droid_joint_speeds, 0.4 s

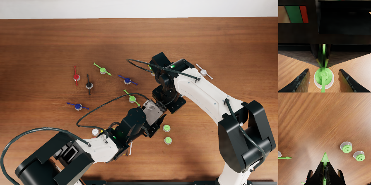R joints 30 109 80 -63 -5 81, 286 -59 90, -7 6 -100, -76 -64 1, 3. L joints -45 94 24 41 2 2, 268 -39 85, 58 -66 -48, -75 -66 -1, 39. Camera 9 28 897, 38 1 -92, 0 -100 -1

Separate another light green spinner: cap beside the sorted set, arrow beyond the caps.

[0.00, 0.00, 0.00, -0.01, 0.00, 0.00, 1.00, 0.00, 0.01, -0.01, 0.02, -0.01, -0.01, 1.00]
